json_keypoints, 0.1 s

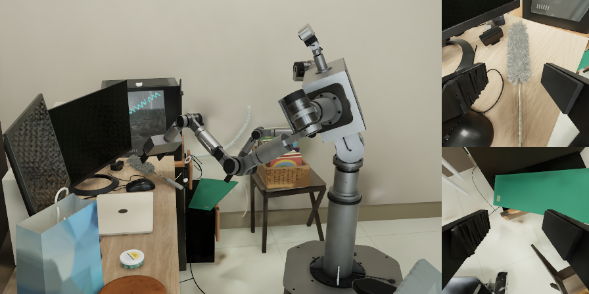R 615 -424 -220, 50 -3 -87, -2 -100 2, 72. L 850 129 85, 59 -38 -71, -62 -78 -9, 72. Base. Camera 166 1960 839, 19 -92 -34, -98 -20 0
{"right": {"points": [555.8, -420.7, -115.7, 616.5, -378.2, -220.6, 614.4, -470.0, -218.8]}, "left": {"points": [778.8, 175.2, 169.4, 821.7, 93.2, 80.3, 878.3, 165.2, 88.7]}, "base": [0.0, 0.0, 0.000]}

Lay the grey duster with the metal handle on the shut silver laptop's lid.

{"right": {"points": [555.5, -420.9, -115.7, 616.3, -378.4, -220.6, 614.2, -470.2, -218.8]}, "left": {"points": [788.8, 169.2, 166.2, 832.1, 87.5, 77.2, 888.1, 158.7, 85.6]}}
